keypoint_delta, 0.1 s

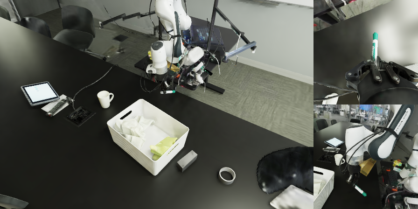R 45 903 1081, 13 99 2, 54 -6 -84, 18. Camera 1061, 0 69 72, 100 0 0

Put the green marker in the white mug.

R461443521463500452446502483
